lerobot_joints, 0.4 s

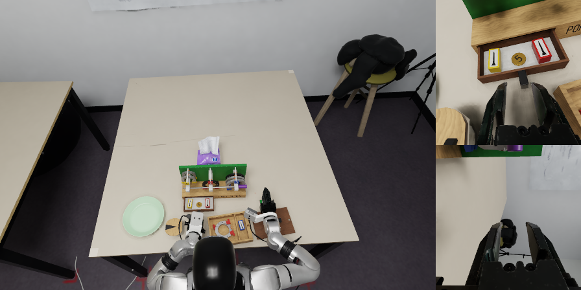R joints -20 -65 34 -29 -24 46 -6, 351 -221 139, 99 -4 -10, 10 0 100, 30. L joints -20 34 -28 -37 -59 54 58, 295 83 47, 84 -7 -53, -17 -97 -15, 30. Camera -88 2 1150, 57 -3 -82, -7 -100 -1
{"right_j1.pos": -19.6, "right_j2.pos": -64.6, "right_j3.pos": 34.1, "right_j4.pos": -29.0, "right_j5.pos": -24.2, "right_j6.pos": 45.6, "right_j7.pos": -5.7, "right_grip.pos": 36, "left_j1.pos": -19.8, "left_j2.pos": 34.0, "left_j3.pos": -27.8, "left_j4.pos": -37.4, "left_j5.pos": -58.9, "left_j6.pos": 53.7, "left_j7.pos": 58.2, "left_grip.pos": 37}

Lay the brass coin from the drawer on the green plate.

{"right_j1.pos": -19.6, "right_j2.pos": -64.6, "right_j3.pos": 34.1, "right_j4.pos": -29.0, "right_j5.pos": -24.2, "right_j6.pos": 45.6, "right_j7.pos": -5.7, "right_grip.pos": 36, "left_j1.pos": -34.2, "left_j2.pos": 54.3, "left_j3.pos": -39.3, "left_j4.pos": -41.3, "left_j5.pos": -50.9, "left_j6.pos": 60.6, "left_j7.pos": 34.2, "left_grip.pos": 43}
